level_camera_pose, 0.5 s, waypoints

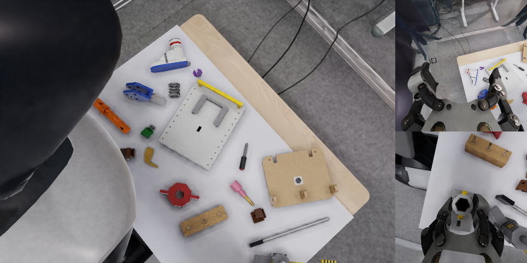R 87 1065 -112, -55 69 46, 64 0 77, 43. L -109 783 614, 73 59 35, 44 0 -90, 121. Camera 1115, 0 96 26, 100 0 0
R522766222445569546564500577043 L473696404573559535544500410121

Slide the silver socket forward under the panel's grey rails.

R519746240457570557579499561000
